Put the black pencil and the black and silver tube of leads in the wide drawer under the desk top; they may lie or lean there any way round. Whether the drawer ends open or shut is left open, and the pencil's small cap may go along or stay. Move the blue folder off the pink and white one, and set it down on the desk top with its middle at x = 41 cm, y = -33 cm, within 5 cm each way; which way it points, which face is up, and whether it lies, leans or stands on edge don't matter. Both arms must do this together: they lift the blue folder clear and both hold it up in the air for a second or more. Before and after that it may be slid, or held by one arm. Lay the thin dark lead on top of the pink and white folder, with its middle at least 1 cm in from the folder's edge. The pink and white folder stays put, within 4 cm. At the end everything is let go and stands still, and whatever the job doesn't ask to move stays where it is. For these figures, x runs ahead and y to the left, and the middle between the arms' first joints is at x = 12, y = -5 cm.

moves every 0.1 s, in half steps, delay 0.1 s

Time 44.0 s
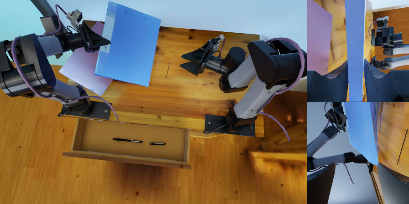C575 R530665341412510546508600495070 L455661359587523544532406487022

L564484472460502469490
L558490474460502473490
L549494481464502478490
L539500487469500484490
L530508492471500488490
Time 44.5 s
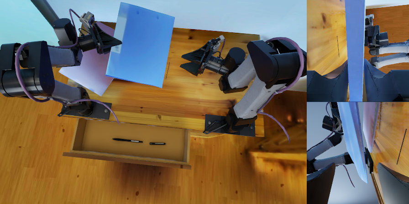C575 R530665341412510547508599494070 L467657356590515541520402492022

L524512494475500490490
L520512497477500491490
L518512495480500493490
L516512495484500495490
L516512495486500495490
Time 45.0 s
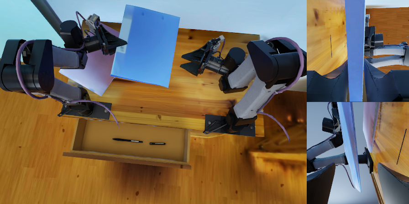C575 R530665341412510547508599494070 L472657355591513540516401498022

L514514497486502497490
L508514497486502497490
L504512498488502497490
L502512498490502499490
L502512496488502499490
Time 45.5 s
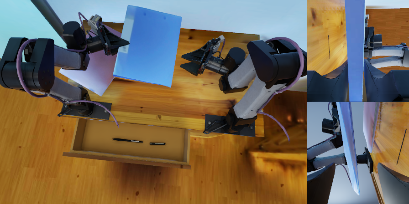C575 R530665341412510547508599494070 L474657355591513540514401499022

L502512496490502499490
L502512496490502499490
L502510496492502499490
L500506496494502498490
L500502496
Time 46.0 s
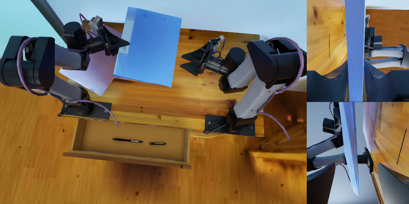C575 R530665341412510547508599494070 L474658355590514540514401503022

hold
hold
hold
hold
hold
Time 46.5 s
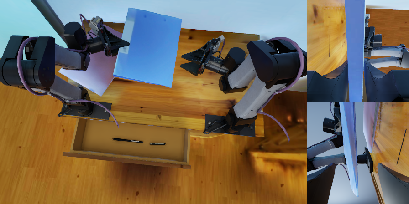C575 R530665341412510547508599494070 L474659355591514540514401504022

hold
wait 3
R494500504
R488500507
R473498518
R460496529
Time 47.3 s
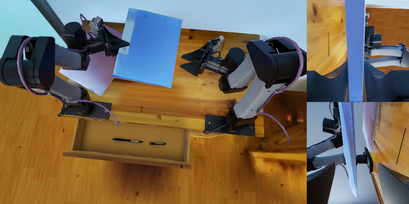C575 R529666341412510546508599493070 L474659354591514539514401504022

R453492541
R451494547
R455494545
R457494543
R468494534498504500460
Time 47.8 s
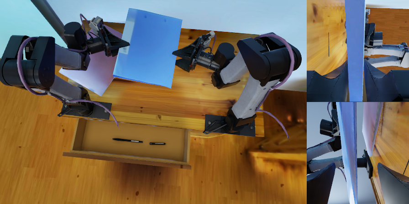C575 R521666345411510545509599496070 L474659354591514539514401504022

R478494528498504500460
R487494521498504502460
R491496515498504502469
R493498511498502500476
R493498511500502500477
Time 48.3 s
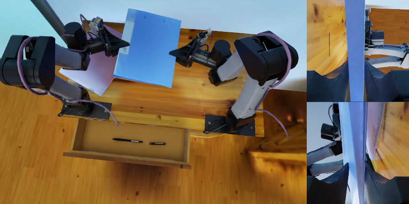C575 R518665348412510545509599494024 L474659354591514539514401504022

R493498511502502500477 L502498500
R493498511 L502496500
R501492508 L508490499
R508486505 L516484497
R518474503 L526474494
R528464500 L536462492
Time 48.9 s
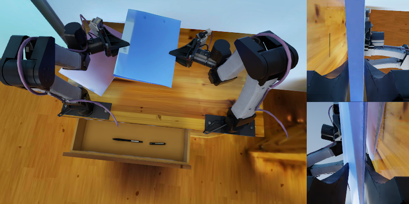C575 R518665349412511545509599492024 L475659355590516540514401506022

R536460496506502500490 L543456489506504500490
R542462491506502500490 L549458487506506500490
R549468489508502499490 L559462486508508499490
R557470490510502499490 L565466486510508499490
R561476486510502499490 L571470483510508499490
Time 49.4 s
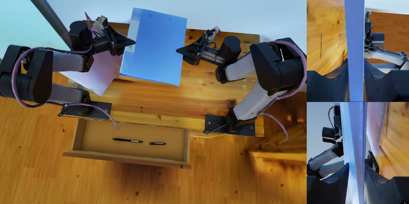C575 R525660348412512545508599490024 L482655353589517542514401509022

R561478486510500499490 L571472481510508499490
R543480487510500499490 L553472486512508499490
R537480488512500499490 L547474487512508499490
R537482490512500497490 L547474487512508499490
R537482488510500497490 L547476487512508499490
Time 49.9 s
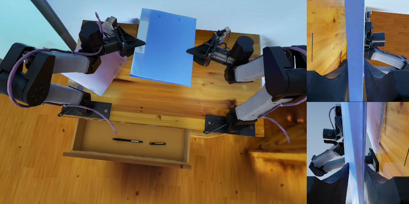C575 R535658346412511546508599490023 L491653352589517541514402510022

R531484488512500497490 L541476489514508499490
R525486490512500499490 L537478490514508499490
R523488490510500499490 L535482490512508499490
R523490488508500497490 L536482492510508499490
R523490488508500497490 L536482492510508499490
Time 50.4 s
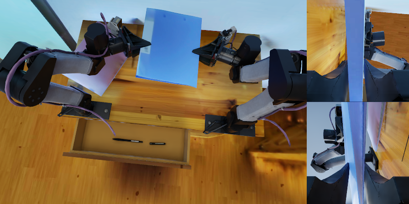C575 R540657345411511545507599491023 L496652350589517542514401509022

R519488491510500497490 L532480492510508501490
R515490491510500497490 L528482492512508501490
R511490491510500497490 L526482492512508499490
R510490493510500497490 L522482495512508499490
R508490493510500497490 L520484495512508501490
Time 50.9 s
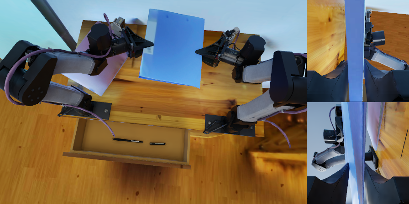C575 R543657345412511545507599490023 L499652350589517542514401510022

R506492494510500497490 L518484495512508501490
R506490496510500497490 L518484495512508501490
R506490496510500497490 L518484495512508501490
R504494496508500497490 L514486495510508501490
R500500496 L510492493508508501490
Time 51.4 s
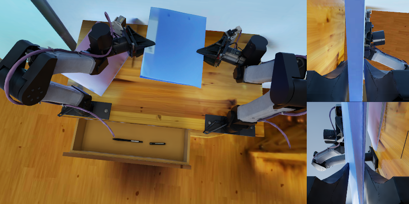C575 R544655345412510546508599493023 L500651350590516541514401507022

R498504494 L508496493506506500490
R498504494 L506496494504506500490
R498504496 L506496494504506500490
R496502496 L504496494504504500490
R496502496 L504494496
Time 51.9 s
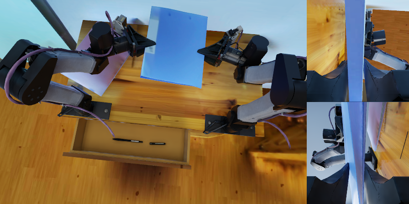C575 R544655344412510547508599494023 L501651350590516541515401506022

R496502496 L504494496
R496502496 L504494496
R496502496 L504494496
R496502496 L504494496
R496502496 L504494496
R496502498 L504494496
R496502498500500500540 L504494496
R496502496500500500540 L504494496
R496502496498498502531 L502496498
L491496519498492498490
R500500498494498504500 L488498525496488498490
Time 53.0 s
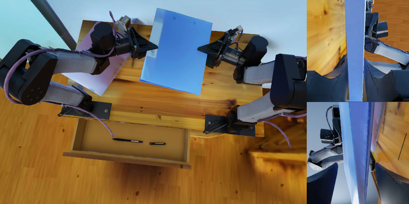C575 R544656344412510547510599498062 L503650346593515534516401502022

R500502498492500505500 L491498521496488498490
R500502498492500503500 L491498521496488498490
R500504498492500503500 L493498516496490498490
R500502500494500502500 L495498512498492498490
R508500497 L496498506
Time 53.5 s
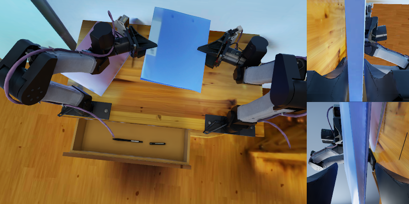C575 R544656344412510547509600496062 L502650348592515537515401504022

R516500495
R539498489
R559496482
R573486479510498497508
R575476479522496493508
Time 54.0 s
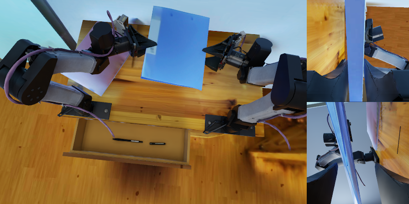C575 R550659343414514549505598482063 L502650349591515539514401504022

R578464493531506484506 L508506497
R578460505542514475500 L516508499
R581460517540524467500 L538520497
R582464521530530468500 L558526496
R584468527518538467500 L574524495
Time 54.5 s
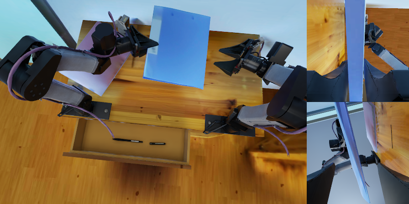C575 R565656341421519559506597477071 L504651349591514540514401503022

R588472528508542469500 L580522501
R590474528500544472506 L580520503500498502490
R590474528494546474506 L580522505
R592472524490542477505 L578522505
R596470520487538479500 L580522505
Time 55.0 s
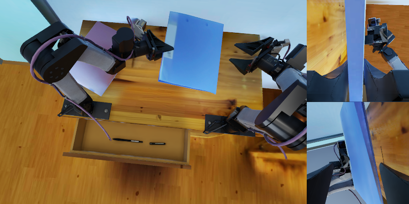C575 R581653344444530577513595472077 L520657348591516537516401504022

R599470509482524475500 L580524503
R600470501482512469500 L580524501
R604474497483500461500 L580522499
R604476493485492457500 L580522499500498502490
R606480489485488455506 L578524497
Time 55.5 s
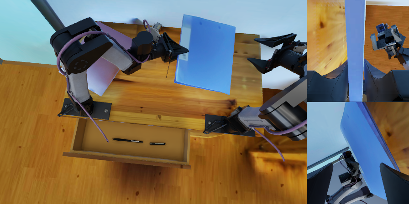C575 R595649344456548575509586450078 L534662349591517538516401504022

R605482487485486455506 L576526495
R605484483481486457505 L570534491500498504490
R603484481479486459500 L567540490
R593486482482488463500 L565540488500500506490
R581488483484490469500 L563542488501500508490
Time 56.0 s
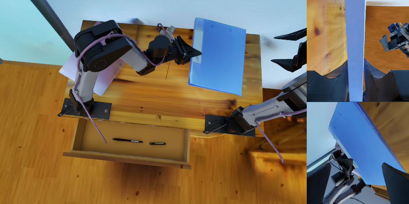C575 R615645341462570561527571435085 L550668349591517538517402503022

R555492484490492477500 L551542487499500508490
R537494490495494482500 L543542487499500508490
R522492493499494488500 L527546488495500510490
R516490495501496490500 L517550489493500513490
R514490497503498492500 L509550489491500513490
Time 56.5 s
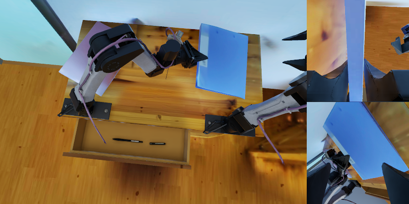C575 R623645339467577554535563431085 L558676349589523538523403505022

R512488497504498494500 L509552487489500515490
R510488497504498496500 L505564486487500517490
R510490499504498496500 L499574484485500519490
R506494500 L495580480485502521490
L493584478485502521490
